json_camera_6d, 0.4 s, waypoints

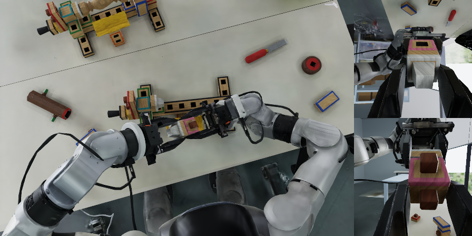R 20 21 613, -86 25 -45, -35 -93 14, 31. L -2 26 588, 75 -17 64, -34 -93 15, 31. Camera 834, 0 -17 -99
{"right": {"position": [0.020, 0.021, 0.613], "rotation": [0.384, -0.274, -0.882, -0.346, -0.928, 0.137], "gripper": 0.031}, "left": {"position": [-0.002, 0.026, 0.588], "rotation": [-0.575, 0.327, 0.750, -0.336, -0.930, 0.148], "gripper": 0.031}}

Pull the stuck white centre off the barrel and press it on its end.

{"right": {"position": [0.021, 0.021, 0.612], "rotation": [0.388, -0.267, -0.882, -0.347, -0.929, 0.129], "gripper": 0.043}, "left": {"position": [-0.001, 0.026, 0.590], "rotation": [-0.578, 0.334, 0.744, -0.342, -0.928, 0.151], "gripper": 0.000}}
